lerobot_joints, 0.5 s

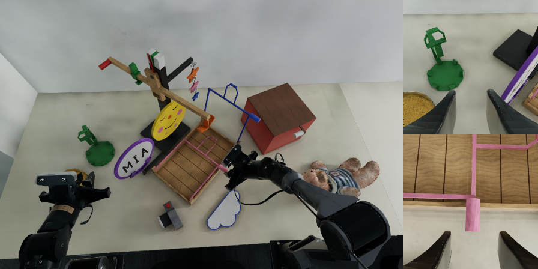R joints 23 88 -37 44 19 -66, 285 -138 92, 35 36 -87, 73 -69 0, 40. L joints 1 32 -32 -2 36 1, 226 296 270, 83 1 -56, 0 -100 -1, 24. Camera -3 4 895, 48 -5 -88, -7 -100 2
{"right_j1.pos": 23.3, "right_j2.pos": 88.1, "right_j3.pos": -36.9, "right_j4.pos": 44.0, "right_j5.pos": 19.4, "right_j6.pos": -65.9, "right_grip.pos": 40, "left_j1.pos": 0.7, "left_j2.pos": 31.6, "left_j3.pos": -31.5, "left_j4.pos": -1.5, "left_j5.pos": 35.7, "left_j6.pos": 1.2, "left_grip.pos": 24}

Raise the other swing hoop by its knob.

{"right_j1.pos": 24.6, "right_j2.pos": 92.1, "right_j3.pos": -37.2, "right_j4.pos": 51.1, "right_j5.pos": 16.5, "right_j6.pos": -72.8, "right_grip.pos": 41, "left_j1.pos": 0.7, "left_j2.pos": 31.6, "left_j3.pos": -31.5, "left_j4.pos": -1.5, "left_j5.pos": 35.7, "left_j6.pos": 1.2, "left_grip.pos": 24}
